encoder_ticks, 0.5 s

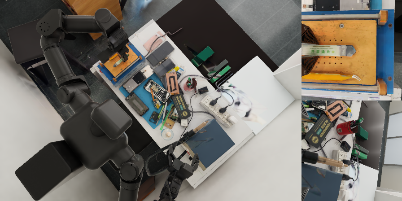R joints 74 -42 -131 -148 -132 66 -1, 263 -323 273, 76 25 -60, 30 -95 -2, 103. L joints 51 107 60 -116 12 -48 -91, 317 282 123, -4 0 -100, -3 100 0, 18. Camera 190 -130 1224, 8 10 -99, 77 -64 0
2892,1571,560,362,544,2795,2034,103,2626,3263,2728,730,2180,1505,1012,18

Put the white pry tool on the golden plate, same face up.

2892,1571,560,362,544,2795,2034,103,2621,3265,2719,730,2170,1503,1022,12
